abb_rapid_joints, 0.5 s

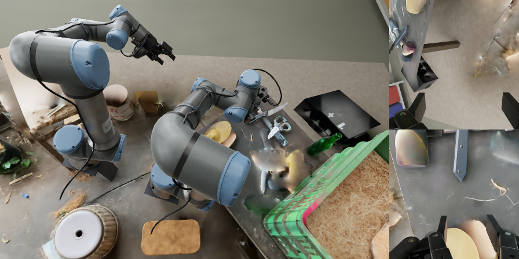R joints -99 -88 -127 -50 79 35, 396 -445 116, 5 -20 -98, -70 -70 11, 47. L joints -77 -102 -113 -67 44 198, 536 -11 159, 3 -73 -68, 3 68 -73, 87. Camera -167 -275 1086, 39 3 -92, 31 -95 10
T_ROB_R: MoveAbsJ [-98.7,-88.4,-126.8,-49.9,79.0,34.6], vmax, fine, tool0;
T_ROB_R: g_MoveTo 47.4;
T_ROB_L: MoveAbsJ [-77.3,-102.1,-112.5,-67.0,43.9,198.4], vmax, fine, tool0;
T_ROB_L: g_MoveTo 87.3;

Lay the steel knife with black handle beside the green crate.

T_ROB_R: MoveAbsJ [-99.8,-92.3,-123.8,-47.3,76.9,35.9], vmax, fine, tool0;
T_ROB_R: g_MoveTo 47.8;
T_ROB_L: g_MoveTo 87.6;
